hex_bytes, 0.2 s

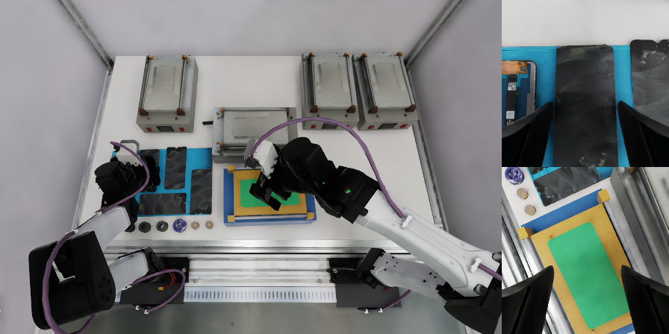R 31 646 192, -70 66 28, 37 0 93, 73. L -343 819 289, -2 56 83, 100 -1 3, 68. Camera 844, 0 94 34, 100 0 0

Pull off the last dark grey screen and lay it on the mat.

80080080080080080021C7F47FF80080080080044B
